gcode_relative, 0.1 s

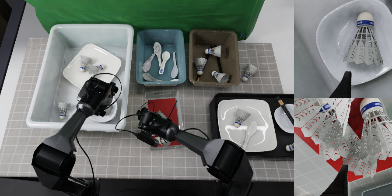R 269 3 99, 33 -9 -94, 43 90 6, 76. L 335 209 125, 17 10 -98, 89 -43 11, 78. Camera -16 -5 1016, 38 5 -92, 2 -100 -4

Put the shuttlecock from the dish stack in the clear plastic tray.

T1 G91 G1 X0.0 Y0.0 Z0.0 A0.0 B0.0 C0.0 S78.0
T2 G91 G1 X0.0 Y0.0 Z0.0 A0.0 B0.0 C0.0 S78.3
